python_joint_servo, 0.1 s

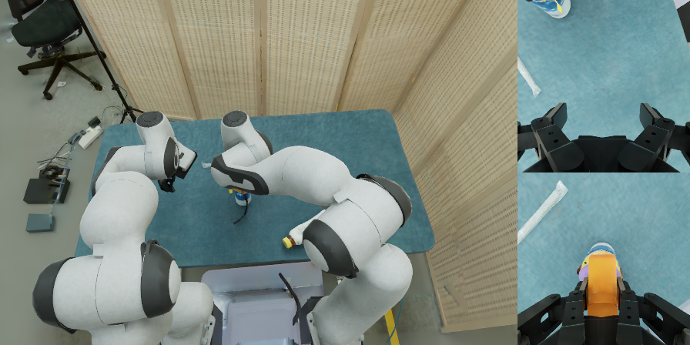R joints 34 7 0 -124 0 131 29, 456 59 197, 0 0 -100, -64 -77 0, 29. L joints 7 -16 -3 -145 -1 129 74, 429 276 234, 0 0 -100, -91 42 0, 82. Camera -110 2 1204, 50 -1 -87, -2 -100 -1
right.servo_j([0.597, 0.116, 0.001, -2.173, 0.000, 2.290, 0.508])
right.gripper.move(0.029)
left.servo_j([0.123, -0.281, -0.056, -2.529, -0.024, 2.246, 1.295])
left.gripper.move(0.082)

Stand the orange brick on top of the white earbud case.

right.servo_j([0.598, 0.123, 0.002, -2.167, 0.002, 2.287, 0.509])
right.gripper.move(0.000)
